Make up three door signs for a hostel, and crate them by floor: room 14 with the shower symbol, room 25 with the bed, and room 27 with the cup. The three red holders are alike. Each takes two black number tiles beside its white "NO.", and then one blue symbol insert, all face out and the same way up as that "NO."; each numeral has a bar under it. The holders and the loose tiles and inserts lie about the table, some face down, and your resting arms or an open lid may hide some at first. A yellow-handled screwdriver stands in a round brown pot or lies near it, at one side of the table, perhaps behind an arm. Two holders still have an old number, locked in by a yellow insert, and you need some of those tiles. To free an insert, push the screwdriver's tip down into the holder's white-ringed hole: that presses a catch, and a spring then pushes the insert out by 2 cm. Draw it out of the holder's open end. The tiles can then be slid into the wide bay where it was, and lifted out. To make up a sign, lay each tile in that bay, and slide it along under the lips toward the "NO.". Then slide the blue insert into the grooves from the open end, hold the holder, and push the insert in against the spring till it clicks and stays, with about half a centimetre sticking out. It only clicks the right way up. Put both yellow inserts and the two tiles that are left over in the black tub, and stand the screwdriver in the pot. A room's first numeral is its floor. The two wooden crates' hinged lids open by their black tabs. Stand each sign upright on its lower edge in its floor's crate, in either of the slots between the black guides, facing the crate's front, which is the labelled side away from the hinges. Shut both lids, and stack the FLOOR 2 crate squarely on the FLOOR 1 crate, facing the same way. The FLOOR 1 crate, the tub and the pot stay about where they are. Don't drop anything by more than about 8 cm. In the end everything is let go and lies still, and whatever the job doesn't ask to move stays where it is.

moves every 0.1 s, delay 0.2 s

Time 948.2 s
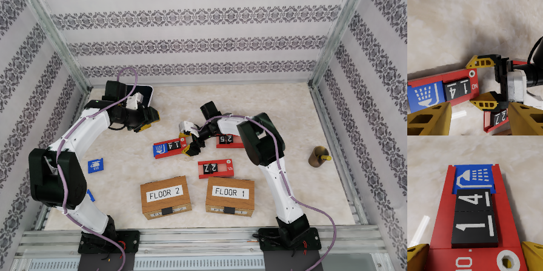C556 R470717381415550485484501599070 L450681385555574538577437510044

R499442520507529511490 L526498524499487485500
R500441522506530514490 L525510521499492490500
R500439523506530516490 L523522518499496495500
R499440524508522516490 L518523513
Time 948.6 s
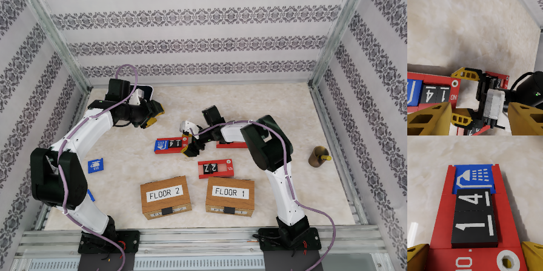C556 R472715380415553505509504600070 L456677390559567544566428520044

R498438524507521519490 L512517509
R499437523507522521490 L507511507
R500435519505524523490 L505509507
R500433518504525524490 L505510506
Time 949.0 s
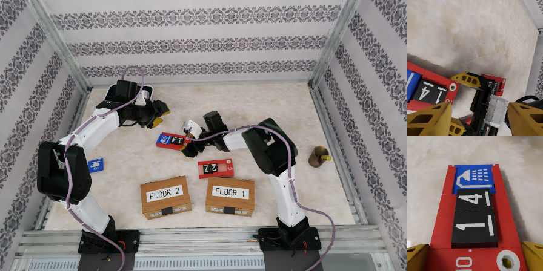C556 R474715382417552523532510594070 L459681391561567543565427522044

R500431520504525526490 L505510506
R501431521504524527490 L504509505
R501430522504524528490 L502507505
R499430520507517525490 L499503505
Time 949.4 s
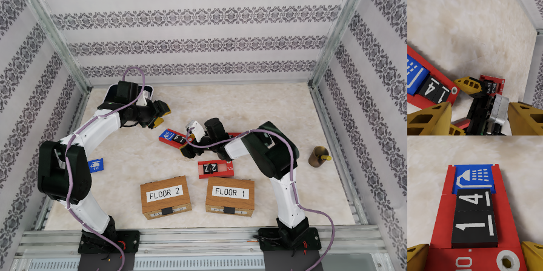C556 R476715382421548538552522582070 L461682392561566543564426522044

R498430519510511521490 L498500504
R499430518510512522490 L499500502
R500430517508515525490
R500429515506518528490
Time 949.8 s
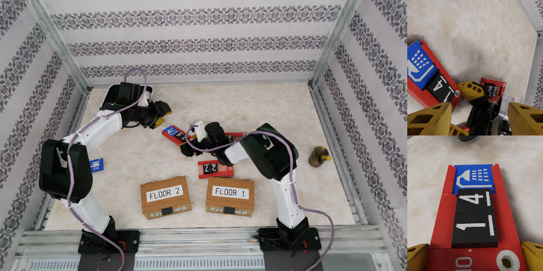C556 R477715384425546547563532571070 L461683393560566545564427521044

R500429515504520529490
R499429516507515526490
R501430517506516526490
R503431517505517527490
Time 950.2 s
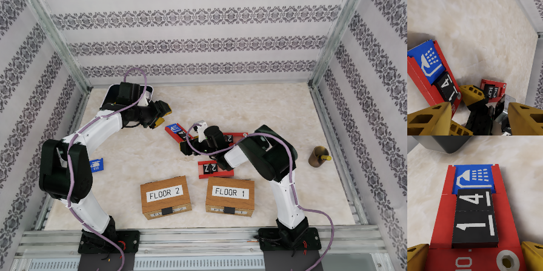C556 R477714384429543555570542558070 L461683393560566545565427521044

R503433516503519528490
R501434513502518527490
R500436512502517526490
R498436510504512523490
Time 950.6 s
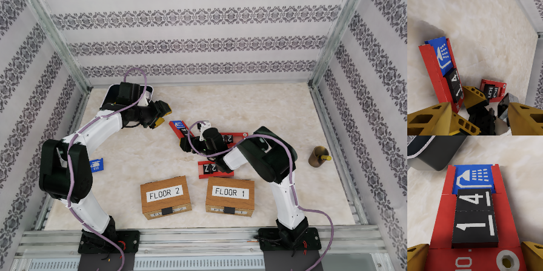C556 R479712385435541564574554541070 L461683393560566545565427521044

R497436510506509520490
R498437510509505517490
R498438510511504515490
R497438510512502514490
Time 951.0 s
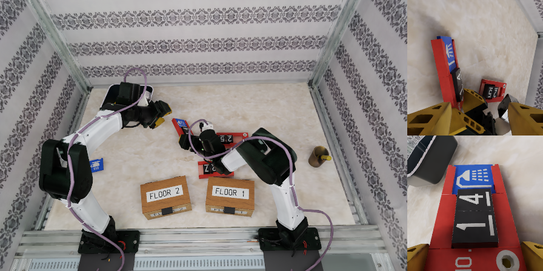C556 R479711385440541569573563526070 L461683393560566545565427521044

R496438510513501513490
R496438509513501513490
R496441509513501512490
R497451508511500511490
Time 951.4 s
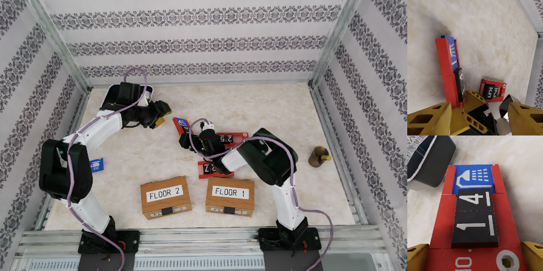C556 R479708386440539570572565526070 L461683393560566545565427521044

R497465507509500509490
R498478506507500506490
R498487504504500504490
R498492502503500502490
